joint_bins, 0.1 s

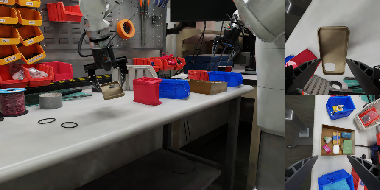R joints 93 -59 -124 -100 66 -30 55, 349 -416 172, 28 28 -92, 96 -6 27, 82. L joints -50 -64 87 -78 67 -29 51, 503 237 92, 13 -35 -93, 62 76 -20, 72. Camera -127 840 239, 61 -76 -20, -78 -63 0

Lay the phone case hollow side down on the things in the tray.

126 131 131 130 134 128 134 254 128 131 127 128 130 132 134 179
